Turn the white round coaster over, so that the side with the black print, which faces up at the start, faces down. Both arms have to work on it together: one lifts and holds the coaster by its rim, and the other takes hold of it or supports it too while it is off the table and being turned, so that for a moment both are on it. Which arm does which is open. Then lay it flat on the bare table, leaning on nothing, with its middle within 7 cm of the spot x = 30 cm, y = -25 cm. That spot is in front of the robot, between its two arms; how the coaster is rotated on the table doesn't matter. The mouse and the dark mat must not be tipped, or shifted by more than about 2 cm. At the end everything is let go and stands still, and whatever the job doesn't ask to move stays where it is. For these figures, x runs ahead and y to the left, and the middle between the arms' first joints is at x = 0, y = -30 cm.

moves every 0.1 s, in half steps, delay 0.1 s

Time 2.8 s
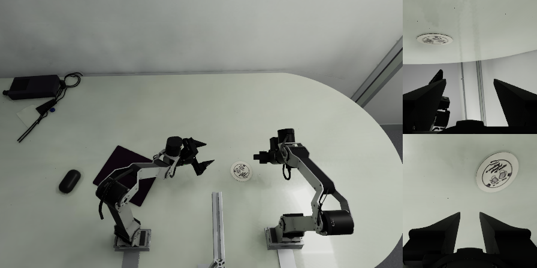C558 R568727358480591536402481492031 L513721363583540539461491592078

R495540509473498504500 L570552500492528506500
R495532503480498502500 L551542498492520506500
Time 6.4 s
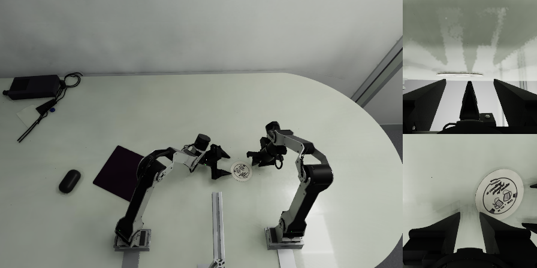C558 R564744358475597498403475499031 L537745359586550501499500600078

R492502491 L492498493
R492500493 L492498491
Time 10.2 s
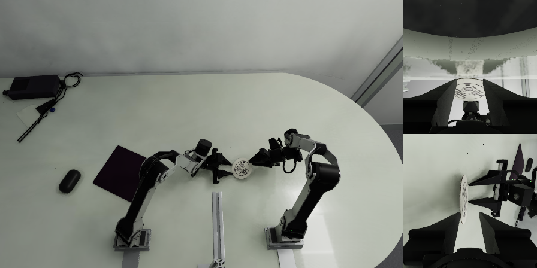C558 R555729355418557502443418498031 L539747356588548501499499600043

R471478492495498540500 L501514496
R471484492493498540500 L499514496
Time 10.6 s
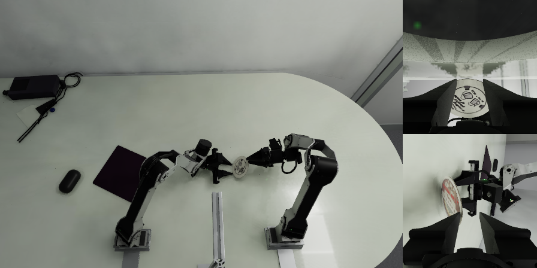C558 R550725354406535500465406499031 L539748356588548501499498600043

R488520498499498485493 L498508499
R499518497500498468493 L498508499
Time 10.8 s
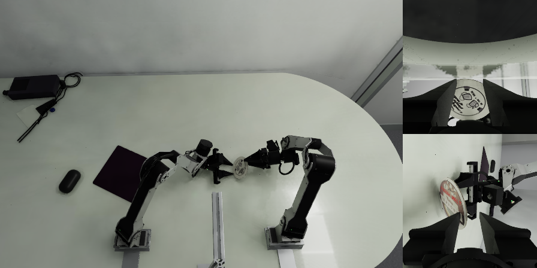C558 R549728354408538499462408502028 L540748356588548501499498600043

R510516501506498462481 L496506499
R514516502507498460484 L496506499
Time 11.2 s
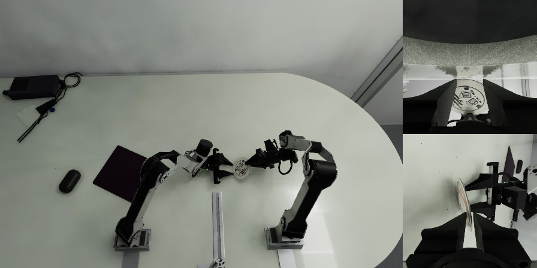C558 R552733354423564499436423501005 L540748356588548501499498600043

R501498498502498480500 L496506499
R494492498504498495500 L496508499
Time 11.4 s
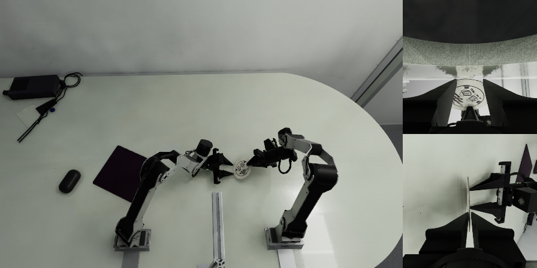C558 R553734354429570499430429500003 L540748356588548501499498600043

R500482500500502500500 L485486499
R503474499496506501500 L475464500
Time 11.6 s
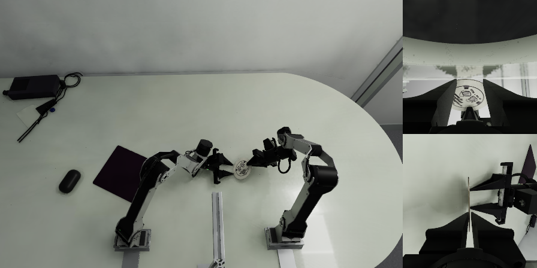C558 R552733354429570499430429500003 L539748355587549501499499600042

R506468502487514500498 L472440501
R507468504483518501498 L480422508
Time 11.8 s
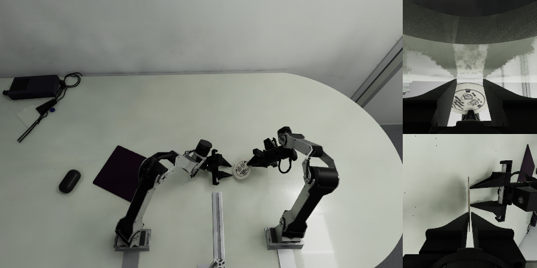C558 R552731353429570498430429506003 L536747353585552499499503600042

R509472505485516499498 L487416515507500492500
R507482504492510499498 L494432513507500492500
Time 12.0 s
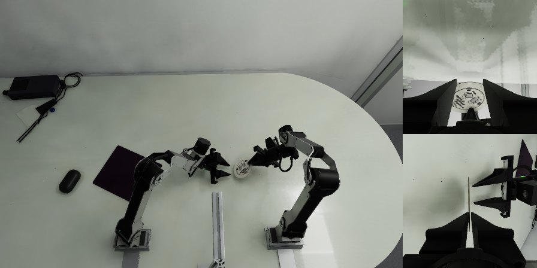C558 R553728354429570498430430515003 L535741354585552500499502600042

R507486504494510500498 L495444509506500494500
R505488504491510501498 L497450508504500495500
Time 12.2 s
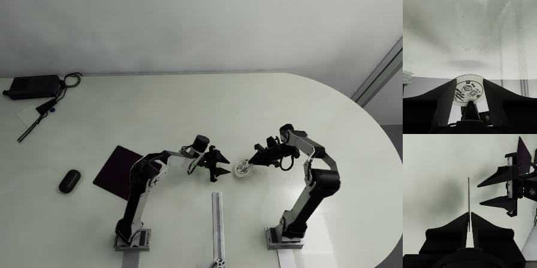C558 R553727354429570498431430518003 L535738354586552500499501600042

R505488504492510499498 L499452508504500495500
R503488503494508500498 L499454510504500493500
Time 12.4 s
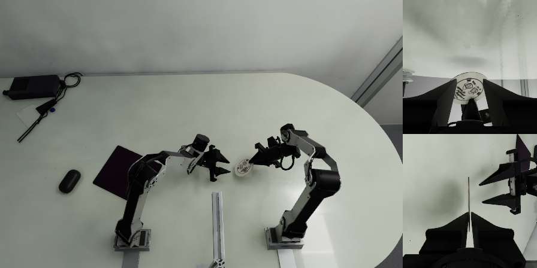C558 R554726354429570498432431523003 L534736353585552500499502600042

R504490501496506501498 L499458510504500493500
R503490503496506501498 L499458510504500495500
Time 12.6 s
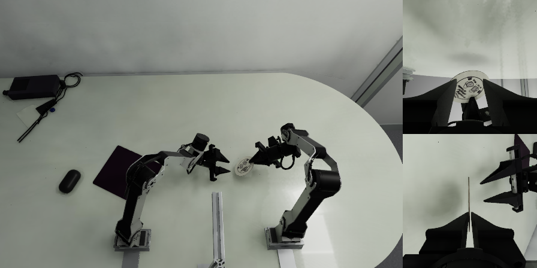C558 R554726354429570498432431526003 L534735354585552500499502600042

R503492503494508500498 L499460508504502495500
R503490503496508501498 L501456511506502494500
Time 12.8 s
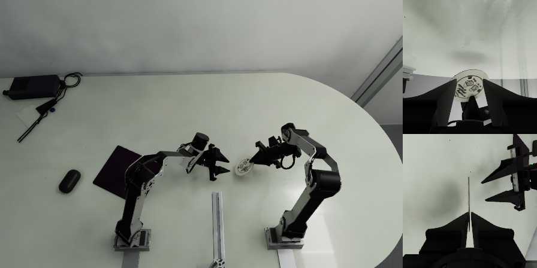C558 R554725354429570498433432529003 L534734353585553500499503600042

R504492501 L503460511506500494500
R504494501 L501468511504500493500
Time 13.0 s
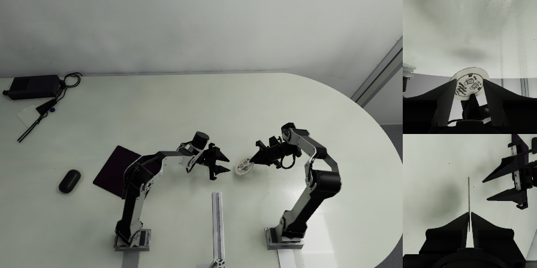C558 R554725354428570499433432530003 L534732353585552500499502600042

R502496501 L501474509504500493500
L501478509504500495500
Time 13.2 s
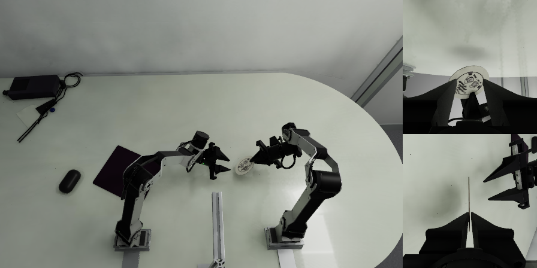C558 R554725354428570499433432530003 L534731354585552500499501600042

L501478509504500495500
L501478509504500495500
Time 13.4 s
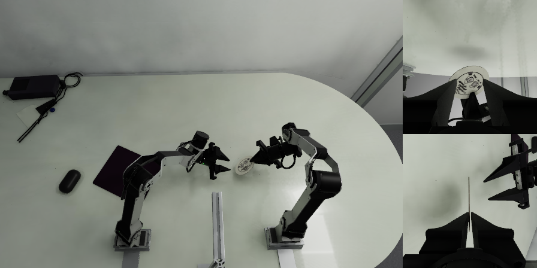C558 R554725354428570499433432530003 L534731354585552500499501600042

L500480506
L501486504
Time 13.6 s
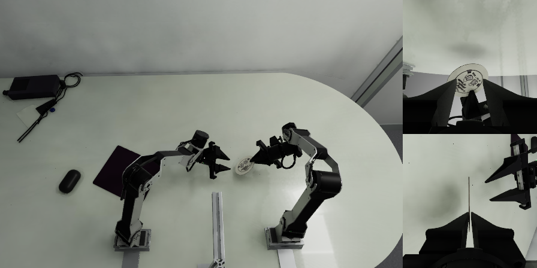C558 R554724354428570499433432531003 L534729354586551501499500600042

L501494503
hold
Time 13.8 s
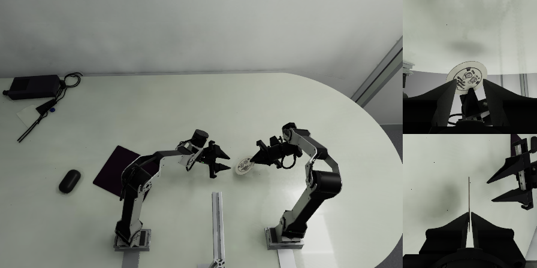C558 R554724354428570499433432531003 L534729355586551501499500600042

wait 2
R499500502465534499498 L504484501
R500500500430566500498 L506468500
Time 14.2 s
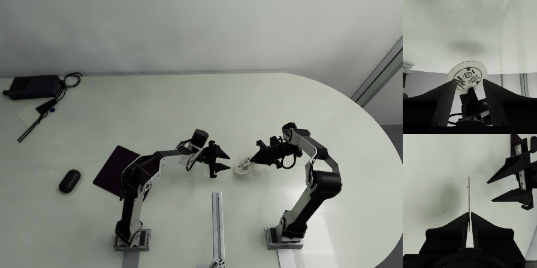C558 R554724354428570499438436545003 L534728355586551501499500600042

R500500500420574499498 L511464499
R500500500420574499498 L515468501
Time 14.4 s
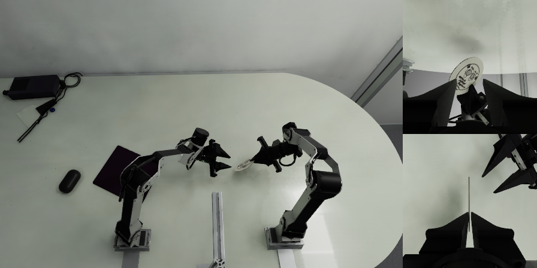C558 R555724355428569499455455577003 L535725355587550501498500600042

R500502500422576500498 L521488499
R500502500422576500498 L531502495
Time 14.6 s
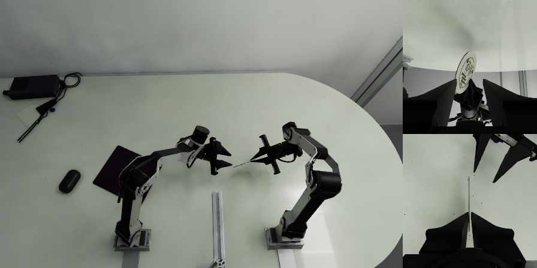C558 R555724355428569499480481596003 L536722356587549501498500600042

R500502500456542498498 L534514494
R500502500490508499498 L532520494
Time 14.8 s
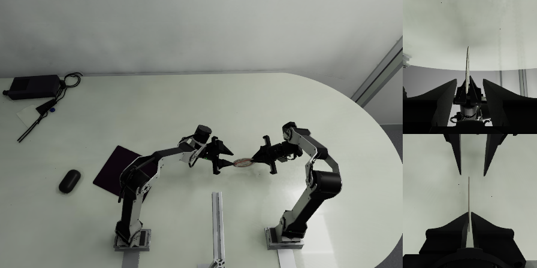C558 R555724355428569499500501600003 L539722356587549501498500600042

L527520494
L525518496
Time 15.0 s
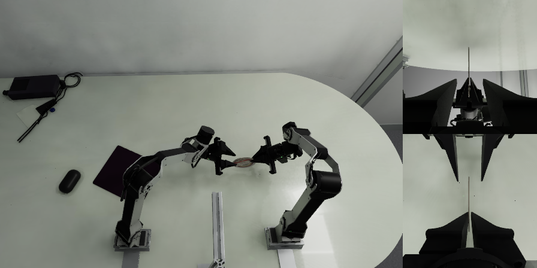C558 R555724355428569499500501600003 L541724356587550501498500600042

L520516496
L518514496502502501490
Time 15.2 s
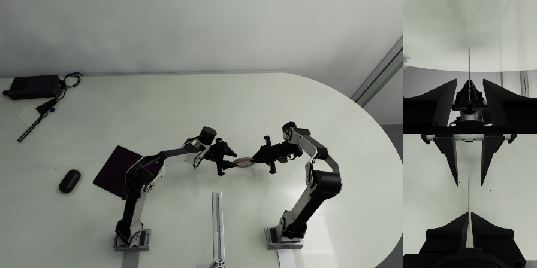C558 R555724355428569499500501600003 L542725356587550501499500600042

L518514496502500501490
L518514497500500500494
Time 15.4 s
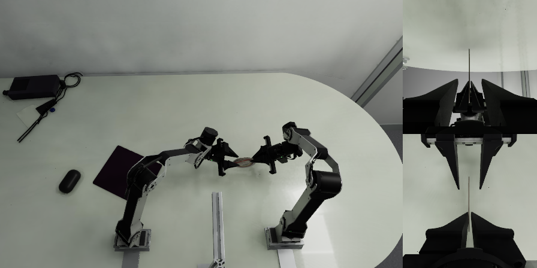C558 R555724355428569499500501600003 L543726356587549501499500600033

L516512497
L509508497499500502468
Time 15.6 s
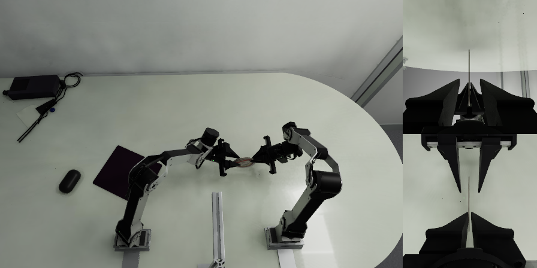C558 R555724355428569499499501600003 L545726356587549501499500600033

L508504496501500503468
L505502497502500501482
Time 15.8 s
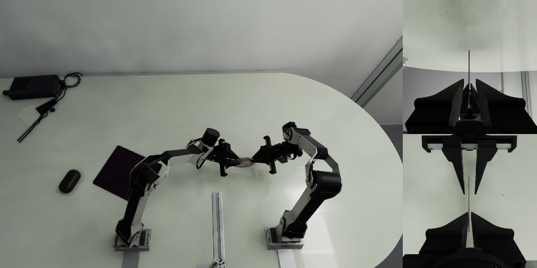C558 R555724355428569499499500600003 L545726356587549501499500600003

L503502497
L504504495
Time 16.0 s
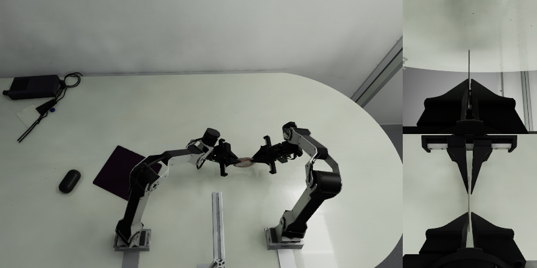C558 R555724355428569499499500600003 L545727356587549501499500600003

L503504497
L503502497
L503502497
L503502497
hold
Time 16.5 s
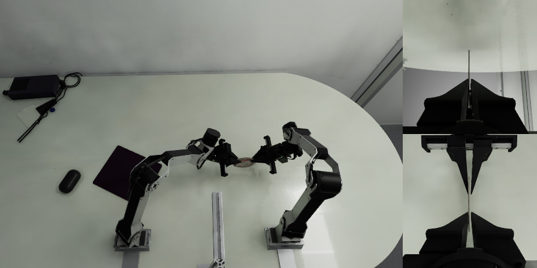C558 R555725355428569499499500600003 L545727356587549502498500600003

hold
hold
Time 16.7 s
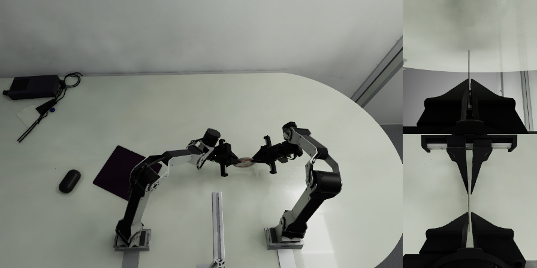C558 R555725355428570499499500600003 L545727356587549502498499600003

R500500500499500502528
R500498500499500502528
R509492499500500500520
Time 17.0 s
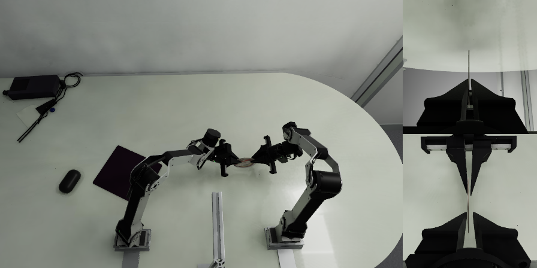C558 R555724355428569499499500600026 L546727355587549501499499600003

R515488499 L497500503
R529478501 L496500505491496501498
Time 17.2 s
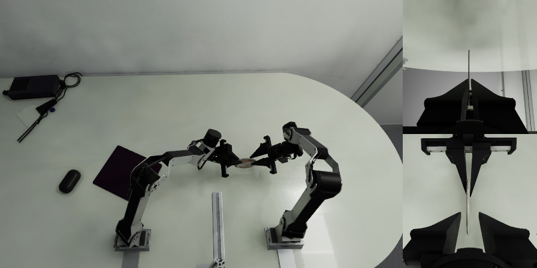C558 R556723355427569498498501600029 L546727355587549501499499600003

R539470502 L494502504485492501498
R544456506501516498500 L497502503449470500498
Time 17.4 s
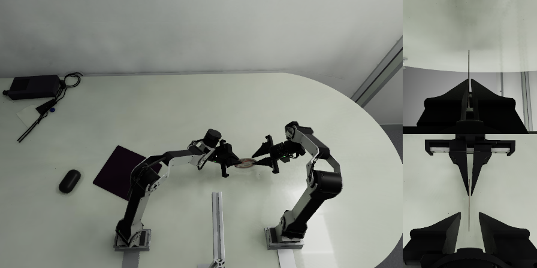C558 R558721354427568498498501600029 L546727355587549501497504600003

R548450507501528498500 L497500503416450500498
R537444504503532499500 L497500501405446500498
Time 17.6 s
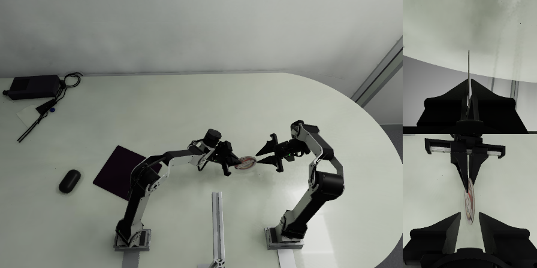C558 R562717355427569503505501600029 L546727355587550501479535591003

R526444504503532499500 L497500501407446501498
R512452502504530499500 L497500503407446501498
